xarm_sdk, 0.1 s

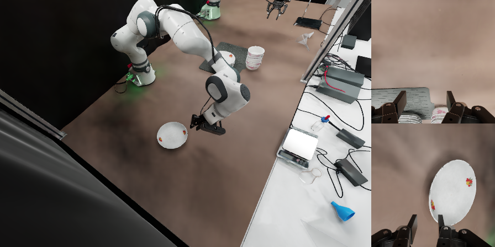R 576 -747 92, -53 -25 -81, -69 -44 58, 34. L 587 393 161, 1 -57 -82, 100 -2 2, 64. Camera 850 -1139 860, -36 42 -83, 83 55 -8
right.set_servo_cartesian([576.3, -746.9, 92.3, 144.3, 3.4, -60.0])
right.set_gripper_position(325)
left.set_servo_cartesian([586.9, 392.9, 160.9, 178.4, 34.8, 87.9])
left.set_gripper_position(615)

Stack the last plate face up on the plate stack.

right.set_servo_cartesian([574.9, -765.1, 78.5, 141.6, 0.2, -59.5])
right.set_gripper_position(324)
left.set_servo_cartesian([580.5, 393.8, 173.9, 180.3, 36.9, 91.0])
left.set_gripper_position(624)
